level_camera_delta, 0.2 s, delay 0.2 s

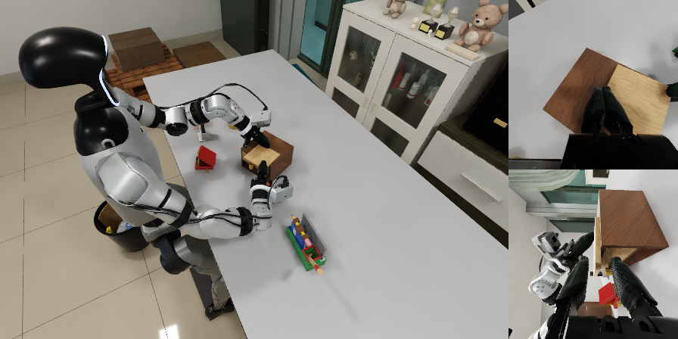R 29 633 575, 10 1 100, 0 100 -1, 28. L 44 618 668, 71 70 -11, -18 3 -98, 0. Camera 719, 0 74 67, 100 0 0

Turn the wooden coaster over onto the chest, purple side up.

R500498500501500500472 L497505498499500502500
